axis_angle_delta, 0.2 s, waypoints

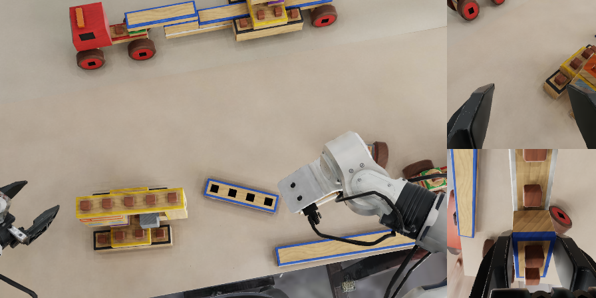R 269 -189 123, 8 -24 -97, 94 34 -1, 31. L 287 281 120, 65 -56 -51, -65 -76 0, 62. Camera 70 17 929, 31 -3 -95, -10 -100 0

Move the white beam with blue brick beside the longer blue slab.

right position: -0.9 -0.6 -1.7; rotation: -0.01 0.00 -1.00 11.4; gripper: 0.0
left position: 0.0 0.0 0.0; gripper: 6.2
